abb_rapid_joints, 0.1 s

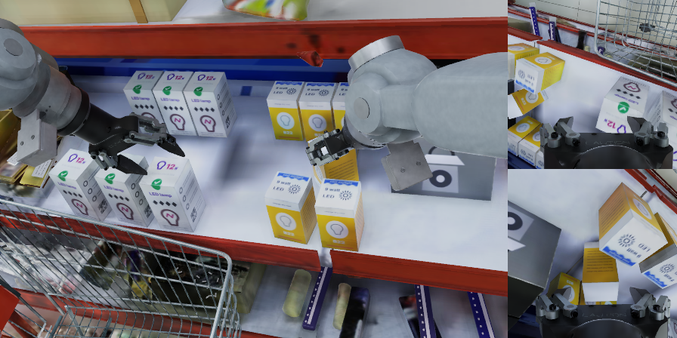R joints 48 50 -91 97 -63 26 -22, 627 -80 120, 56 32 -77, -51 86 -1, 86. L joints -83 -58 135 -99 4 -26 7, 559 190 158, 36 -33 -87, -12 91 -39, 79. Camera -3 -188 705, 68 28 -68, 20 -96 -20
T_ROB_R: MoveAbsJ [47.8,50.0,-90.9,97.1,-62.7,25.7,-22.2], vmax, fine, tool0;
T_ROB_R: g_MoveTo 85.7;
T_ROB_L: MoveAbsJ [-82.9,-58.5,135.4,-98.6,4.1,-26.1,7.0], vmax, fine, tool0;
T_ROB_L: g_MoveTo 78.5;

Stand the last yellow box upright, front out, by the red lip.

T_ROB_R: MoveAbsJ [47.0,51.3,-91.4,94.8,-64.0,25.7,-19.5], vmax, fine, tool0;
T_ROB_R: g_MoveTo 81.3;
T_ROB_L: MoveAbsJ [-82.9,-58.5,135.4,-98.5,4.0,-26.2,6.9], vmax, fine, tool0;
T_ROB_L: g_MoveTo 78.7;
